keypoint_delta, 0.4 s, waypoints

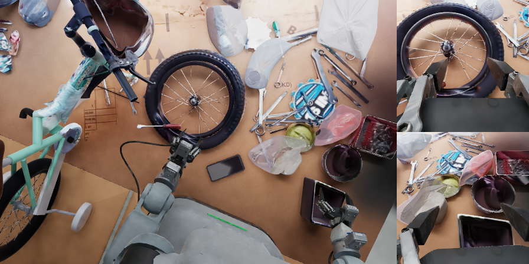R 496 1080 -170, 15 68 72, 98 0 -21, 95. L -26 1084 40, 35 62 70, 89 0 -45, 61. Camera 1304, 0 100 5, 100 0 0

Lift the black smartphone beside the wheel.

R385488585512543456481562401 L422524544416530515482534455
